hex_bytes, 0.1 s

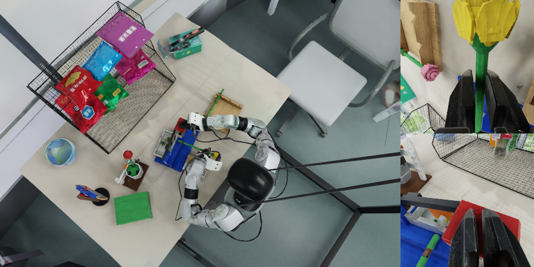R -84 1188 389, -94 34 3, 3 0 100, 7. L 32 1260 284, 23 78 59, -31 63 -71, 9. Camera 1331, 0 96 28, 100 0 0

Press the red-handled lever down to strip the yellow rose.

8847C67E87FE7F7804E917E17E97E1800800800FFF
